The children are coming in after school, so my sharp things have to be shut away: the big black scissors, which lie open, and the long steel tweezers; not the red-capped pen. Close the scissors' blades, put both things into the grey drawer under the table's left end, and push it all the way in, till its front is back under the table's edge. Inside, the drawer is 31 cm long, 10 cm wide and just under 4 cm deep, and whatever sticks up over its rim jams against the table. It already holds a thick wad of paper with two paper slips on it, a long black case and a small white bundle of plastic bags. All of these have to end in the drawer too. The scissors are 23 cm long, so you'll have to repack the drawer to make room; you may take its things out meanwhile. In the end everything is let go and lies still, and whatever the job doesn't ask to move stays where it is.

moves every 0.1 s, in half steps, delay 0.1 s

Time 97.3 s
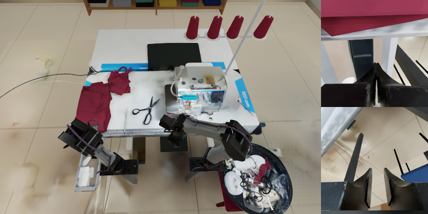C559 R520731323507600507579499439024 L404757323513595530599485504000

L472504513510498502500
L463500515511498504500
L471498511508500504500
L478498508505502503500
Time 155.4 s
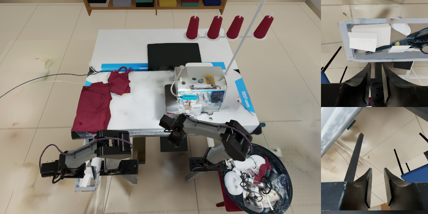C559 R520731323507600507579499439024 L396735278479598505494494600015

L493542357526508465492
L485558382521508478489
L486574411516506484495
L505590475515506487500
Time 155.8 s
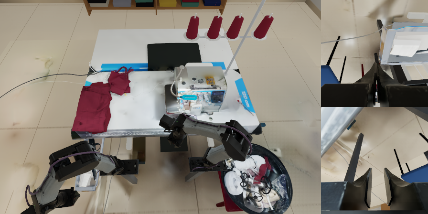C559 R520731323507600507579499439024 L393741256491599513490487599000

L513598510514502489500
L512576549514500491500
L514556579513500494500
L512534602520502496500
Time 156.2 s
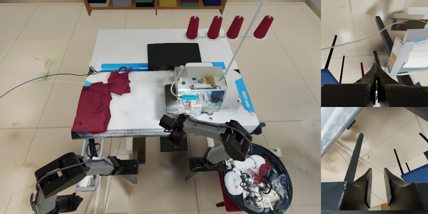C559 R520731323507600507579499439024 L394752255496598518490482598000

L505522613524500498500
L502512615530498501500
L501506624535496502500
L503502638545496501500
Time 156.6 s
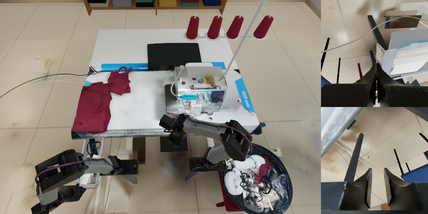C559 R520731323507600507579499439024 L393755267497597525495475597000

L502500644551496502500
L502498644554496502500
L503498645557496502500
L503498645561498499500
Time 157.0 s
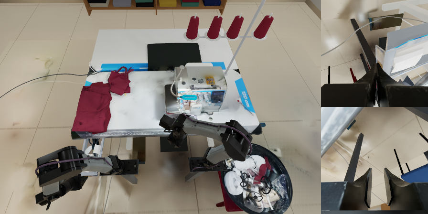C559 R520731323507600507579499439024 L392755284495591541499459591000

L506498645564498496500
L508500644567498494500
L509498643569498495500
L513498638567500494500
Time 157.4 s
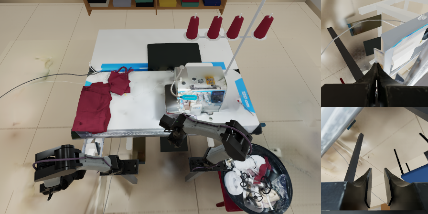C559 R520731323507600507579499439024 L389755303495576565504435576000

L517498634565502490500
L526500616554504487500
L536502600546504483500
L535500567533502483500
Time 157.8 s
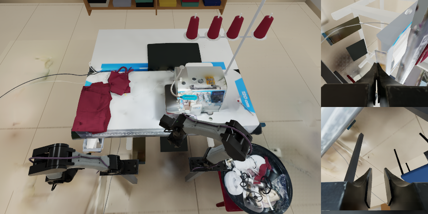C559 R520731323507600507579499439024 L389756317499560580507421560000

L534498544523498484500
L533498527516496484500
L532498523513496484500
L531498521513498484500
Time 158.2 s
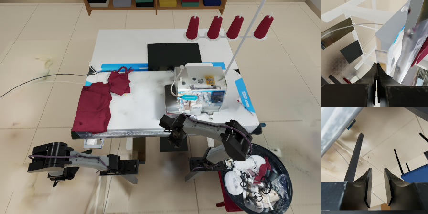C559 R520731323507600507579499439024 L389756322500555584507417555000

L532498520513498484500
L531498519510500487500
L526498512507500489500
L514498507502500493500
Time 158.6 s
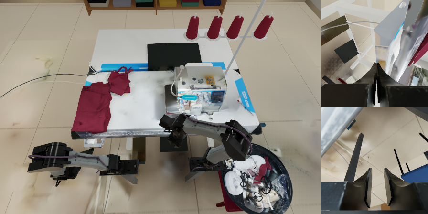C559 R520731323507600507579499439024 L392756324502551586503414551000

hold
hold
hold
L497492528524504501500
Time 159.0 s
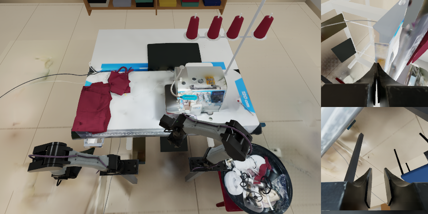C559 R520731323507600507579499439024 L393755325502550587501413550000

L493482558547508503500
L481494578554512502500
L465506581550514508500
L457508567534510513500
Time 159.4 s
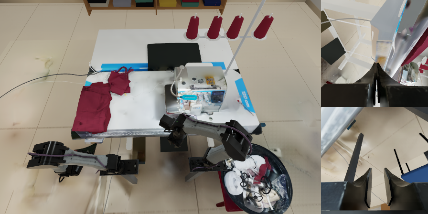C559 R520731323507600507579499439024 L394756335511530595497405530000

L454506554521504516500
L457496546513498515500
L465492545510496512500
L473488546509496508500
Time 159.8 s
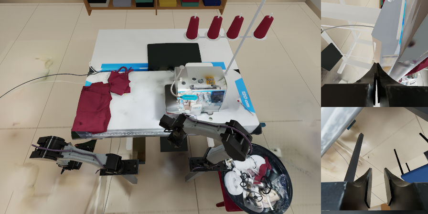C559 R520731323507600507579499439024 L392759343513524596501403524000

L476484549508496509500
L483488545508500506500
L495492541507502505500
L515496521504506499500
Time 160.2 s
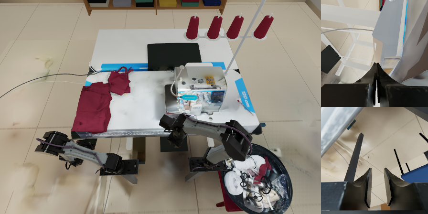C559 R520731323507600507579499439024 L393759348512524596499403524000

L531496506504510499500
L537492482504512499500
L541486458504512499500
L522488435500508503500
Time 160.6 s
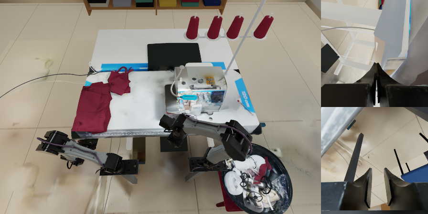C559 R520731323507600507579499439024 L395760348514523596499403524000

L502490421495504504500
L485492413485498507500
L492498405472496507500
L517492405460496502514
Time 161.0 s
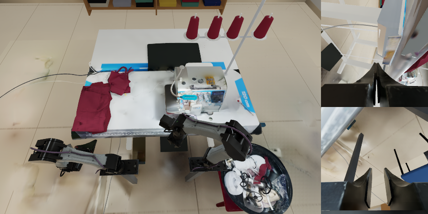C559 R520731323507600507579499439024 L392759337511525596501403525000

L517480405453496503513
L504470417456496510528
L497470424461494512517
L501486448470498507511
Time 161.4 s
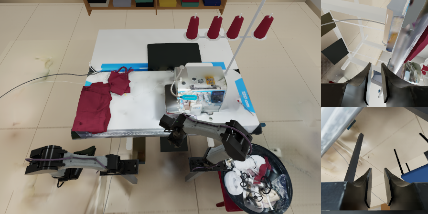C559 R520731323507600507579499439024 L393756325504540592499408540024

L506494466478502502500
L506500479484504500500
L506498482487504500500
L504496483490504500500
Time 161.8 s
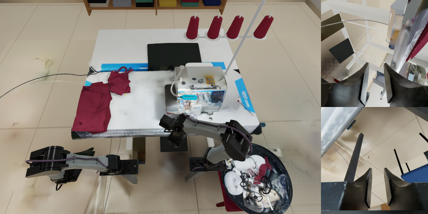C559 R520731323507600507579499439024 L393755322502546589500411546029

L503496485490504500500
L500494487491502502500
L497496490495502504500
L498498494
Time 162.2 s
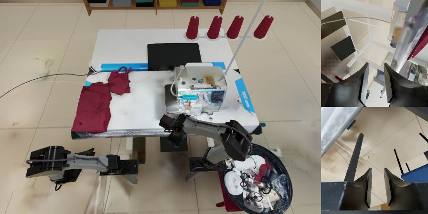C559 R520731323507600507579499439024 L394755320503549587500413549029

hold
hold
hold
hold
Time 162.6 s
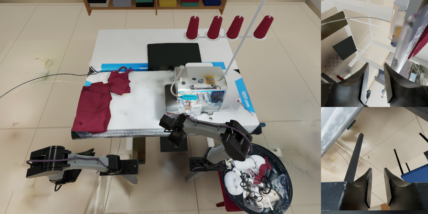C559 R520731323507600507579499439024 L394755320504550587501413550029

hold
hold
hold
hold
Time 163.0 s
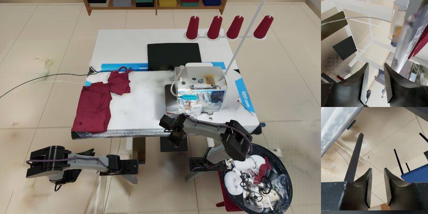C559 R520731323507600507579499439024 L394755320504550587501413550029

hold
hold
hold
hold
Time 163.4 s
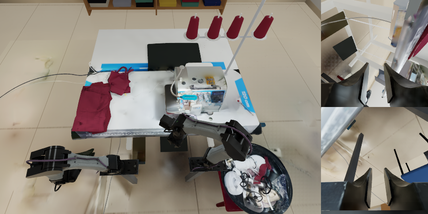C559 R520731323507600507579499439024 L394755320503550587502413550029

hold
hold
hold
hold
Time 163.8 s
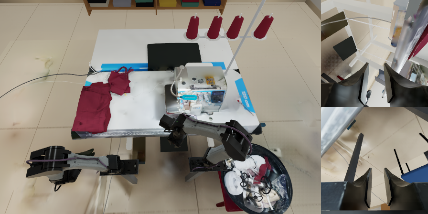C559 R520731323507600507579499439024 L394755320503550587502413550029

done
